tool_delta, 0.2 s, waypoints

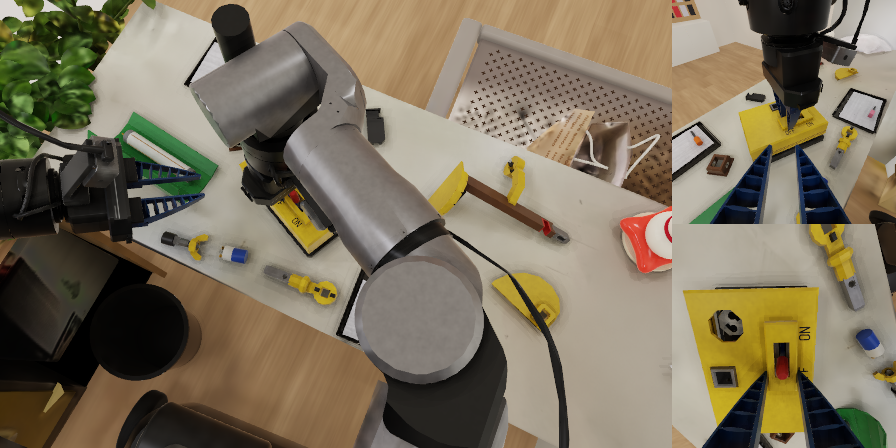R -68 680 258, 0 100 0, -77 0 -63, 28. L -183 603 230, 91 34 23, 24 0 -97, 23. Camera 758, 0 96 29, 100 0 0

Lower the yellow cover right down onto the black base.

R501500516499500499472 L500500500500500500499
